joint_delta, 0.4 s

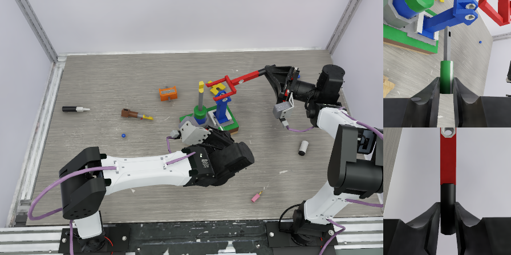R joints -10 94 52 30 -75 -105, 432 -225 240, 42 91 -5, -3 7 100, 18. L joints -74 101 76 -28 -61 -102, 248 -78 186, 92 -4 -39, 28 -61 74, 16. Camera -182 16 959, 51 -1 -86, -3 -100 -1

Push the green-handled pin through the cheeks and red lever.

R511485504480520498487 L520602633525526586484
